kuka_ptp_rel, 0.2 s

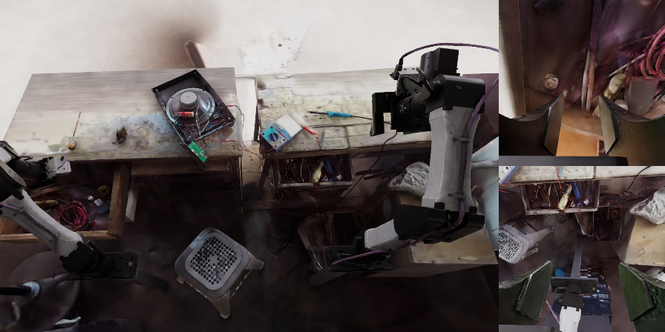R joints -10 86 110 -87 -5 -10, 279 -439 313, 47 1 -88, 3 -100 0, 87. L joints 44 125 82 -41 15 118, 319 696 -21, 26 -10 -96, -93 -29 -22, 45. Camera -152 -49 933, 47 -2 -88, -3 -100 0

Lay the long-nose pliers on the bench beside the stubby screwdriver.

L: PTP_REL {A1 -0.07, A2 1.17, A3 -0.10, A4 1.25, A5 -0.11, A6 -0.07}
L: GRIP(45.2)
